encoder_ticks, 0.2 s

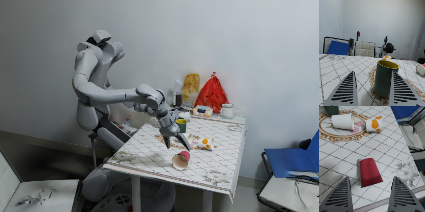R joints -26 -62 -47 -98 5 -36 65, 587 -264 119, 27 32 -91, 95 -25 19, 119. L joints 112 2 -2 -111 -10 -11 -16, 458 174 86, 96 -23 -14, -21 -96 16, 98. Camera 958 -1612 868, -32 88 -34, 94 34 0
1754,1345,1511,935,2105,1640,2793,119,3324,2075,2024,782,1930,1928,1869,98

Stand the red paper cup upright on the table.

1754,1345,1511,935,2105,1640,2793,119,3327,2101,2012,821,1929,1868,1828,98
